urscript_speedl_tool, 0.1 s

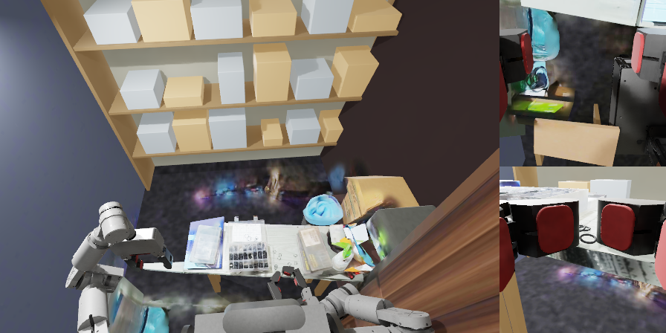R 115 1246 414, -41 2 91, 91 1 41, 2. L -434 1122 394, 0 100 -1, 100 0 3, 106. Camera 1266, -1 76 65, 100 2 0

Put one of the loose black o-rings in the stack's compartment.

speedl(in_tool([0.043, -0.003, 0.001, 0.00, 0.12, 0.01]), a=5) # right
rq_move(255) # right
speedl(in_tool([0.000, 0.000, 0.000, 0.00, 0.00, 0.00]), a=5) # left
rq_move(0) # left
